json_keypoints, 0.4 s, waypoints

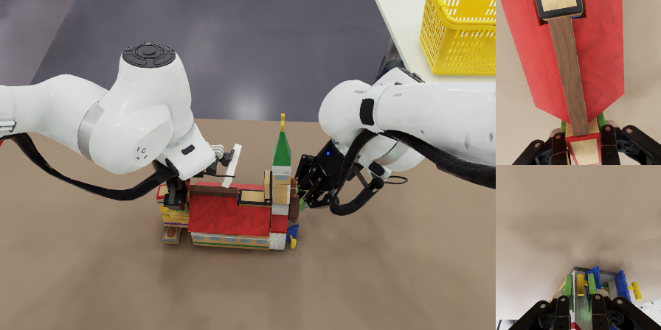R 502 -118 42, -19 50 -85, -93 -36 0, 21. L 458 116 104, 1 -1 -100, -100 2 -1, 32. Camera 12 -32 778, 62 3 -78, 4 -100 0
{"right": {"points": [524.0, -177.4, 143.6, 520.5, -110.7, 41.9, 482.7, -125.3, 41.7]}, "left": {"points": [456.8, 117.2, 224.4, 431.6, 116.9, 104.2, 483.7, 115.9, 104.6]}}

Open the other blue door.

{"right": {"points": [526.5, -184.7, 156.5, 523.0, -118.1, 54.6, 485.0, -132.7, 54.5]}, "left": {"points": [457.1, 145.8, 230.0, 447.7, 121.7, 112.4, 467.7, 121.4, 112.6]}}
